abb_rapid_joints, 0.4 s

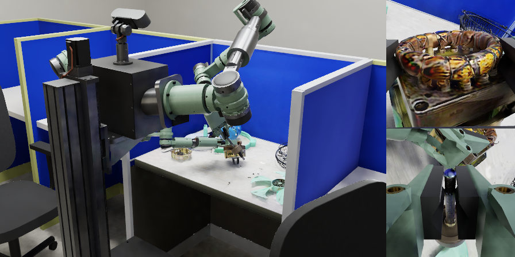R joints 26 90 -25 -108 68 66 65, 426 -95 184, 57 10 -82, 78 -38 50, 8. L joints 64 105 -40 -81 -128 -47 84, 538 -53 98, 89 -42 -18, -31 -83 46, 65. Camera -1035 -1150 871, 72 61 -34, 65 -76 0
T_ROB_R: MoveAbsJ [26.1,90.1,-24.5,-108.2,67.5,66.0,65.2], vmax, fine, tool0;
T_ROB_R: g_MoveTo 7.6;
T_ROB_L: MoveAbsJ [64.3,105.4,-40.2,-81.0,-127.6,-47.5,84.2], vmax, fine, tool0;
T_ROB_L: g_MoveTo 64.9;

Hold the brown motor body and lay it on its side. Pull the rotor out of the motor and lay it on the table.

T_ROB_R: MoveAbsJ [22.3,106.5,-30.5,-104.1,72.5,62.8,30.2], vmax, fine, tool0;
T_ROB_R: g_MoveTo 0.2;
T_ROB_L: MoveAbsJ [65.9,108.2,-47.5,-86.7,-144.8,-52.7,70.2], vmax, fine, tool0;
T_ROB_L: g_MoveTo 54.5;
